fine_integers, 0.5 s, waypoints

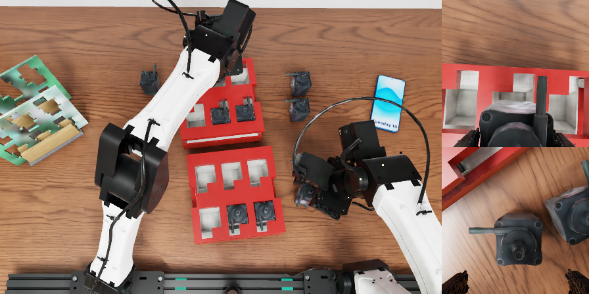R 198 -185 111, 10 23 -97, 90 -44 -1, 62. L 490 38 155, 47 5 -88, 13 -99 2, 41. Camera 31 31 903, 32 0 -95, -1 -100 0
19784,-18508,11106,-25313,-15772,-3190,6218,49031,3790,15545,-30244,-1997,-7607,4122

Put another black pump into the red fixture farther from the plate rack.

19289,-18815,8313,-25389,-15662,-3194,6712,49317,3776,14393,-30217,-1825,-7466,0
